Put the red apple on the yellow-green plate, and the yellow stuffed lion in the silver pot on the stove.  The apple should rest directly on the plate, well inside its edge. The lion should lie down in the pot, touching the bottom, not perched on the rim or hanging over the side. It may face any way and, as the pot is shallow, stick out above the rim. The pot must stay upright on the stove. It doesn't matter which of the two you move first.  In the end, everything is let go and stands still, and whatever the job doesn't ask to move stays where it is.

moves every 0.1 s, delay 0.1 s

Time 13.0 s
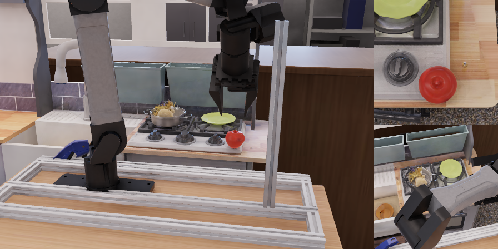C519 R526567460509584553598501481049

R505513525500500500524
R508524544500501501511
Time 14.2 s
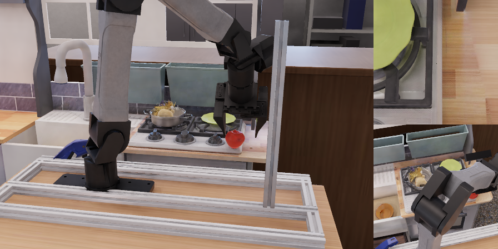C519 R533588480511583555598499482073

R489512498497501503500
R489512498497501503500
R489512498497501503500
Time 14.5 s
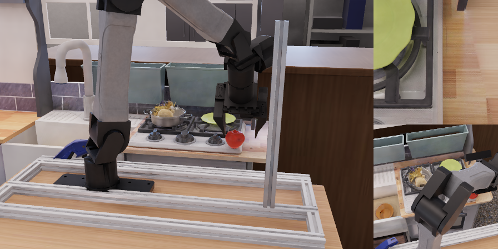C519 R533588480511583555598500481073

R490510498497501502500
R495506498
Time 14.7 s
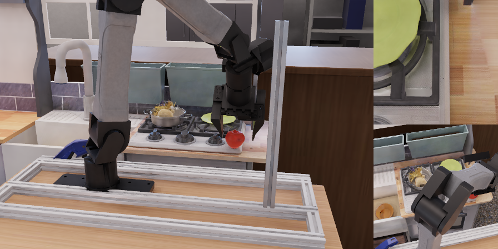C519 R531590480509584554598501481073

R498502499
hold
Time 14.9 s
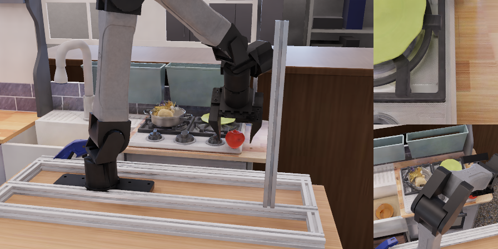C519 R530591480509584553598502481073

hold
hold
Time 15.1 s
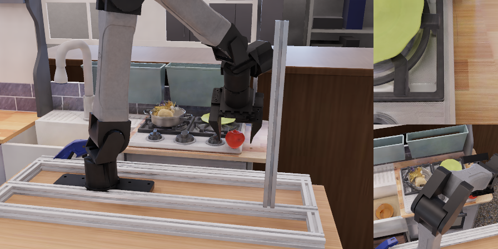C519 R530591480509584553598501480073

R500499500500500500493
R500499500500500500493
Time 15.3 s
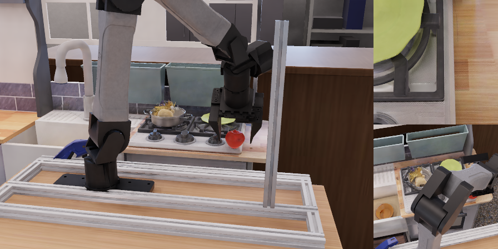C519 R530591480509585553598501480070

R500499500500500500487
R500499500501500500487
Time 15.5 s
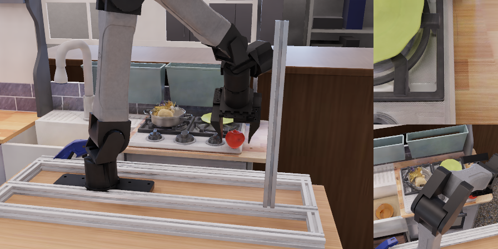C519 R530591480510585553598501480061

R500499500501500500487
R500499500500500500487
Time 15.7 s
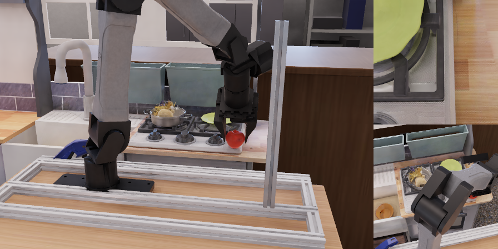C519 R530591480509585553598501480048

R500499500500500500487
R500499500500500500487
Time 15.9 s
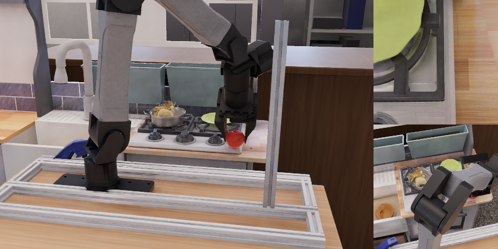C519 R530591480509585553598501480044

R500499500500500500487
R500499500501500500487
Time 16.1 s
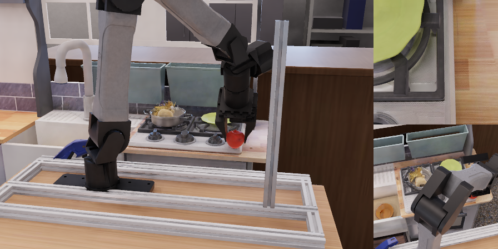C519 R530591480509585553598501480041

R500499500501500500493
R500499500500500500493
